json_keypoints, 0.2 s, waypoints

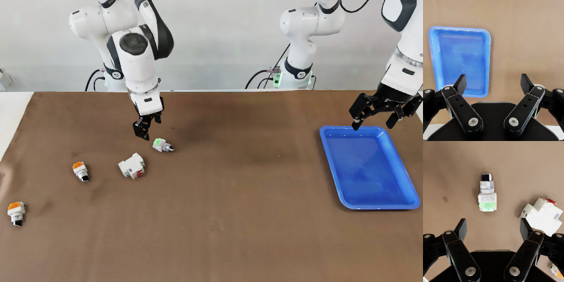R 438 -202 111, 0 -1 -100, 91 -42 0, 78. L 602 395 321, 7 -2 -100, 6 -100 2, 88. Camera 1052 -30 880, -59 3 -80, 3 100 2
{"right": {"points": [438.3, -200.9, 231.0, 393.6, -181.8, 110.9, 482.0, -222.9, 111.0]}, "left": {"points": [593.6, 397.8, 440.8, 605.3, 341.5, 322.4, 599.2, 449.5, 319.9]}}

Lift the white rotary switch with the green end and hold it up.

{"right": {"points": [436.6, -197.2, 213.2, 391.6, -177.9, 93.2, 482.2, -215.2, 93.2]}}
